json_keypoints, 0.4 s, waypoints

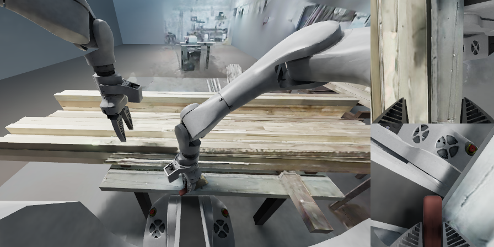R 98 13 769, 0 0 -100, 85 53 0, 21. L 197 265 1016, 0 -1 -100, -100 4 0, 66. Base. Camera -229 25 1377, 81 0 -59, 0 -100 0
{"right": {"points": [97.9, 13.0, 889.3, 80.7, 2.2, 769.2, 116.0, 24.0, 769.4]}, "left": {"points": [196.6, 265.8, 1135.7, 153.9, 267.0, 1015.5, 240.1, 263.3, 1015.9]}, "base": [0.0, 0.0, 0.000]}

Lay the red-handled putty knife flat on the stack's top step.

{"right": {"points": [88.4, 16.1, 1037.8, 79.1, 12.2, 917.8, 97.6, 19.9, 917.7]}, "left": {"points": [196.7, 265.8, 1135.8, 153.1, 267.1, 1015.5, 241.5, 263.3, 1016.0]}, "base": [-0.2, -0.1, 0.000]}
